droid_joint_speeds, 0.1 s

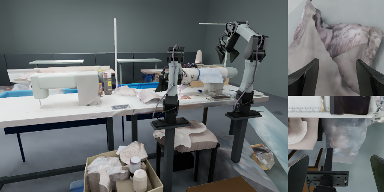R joints -11 85 111 -87 -5 -11, 275 -294 318, 49 0 -87, 2 -100 1, 87. L joints -30 113 65 -3 -66 -37, 431 173 85, 67 67 -31, 65 -74 -17, 52. Camera -827 626 438, 92 -25 -29, -26 -97 0

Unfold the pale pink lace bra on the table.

[0.00, 0.00, 0.00, 0.00, 0.00, 0.00, 0.00, 0.01, 0.11, -0.08, 0.18, 0.02, 0.01, 0.40]
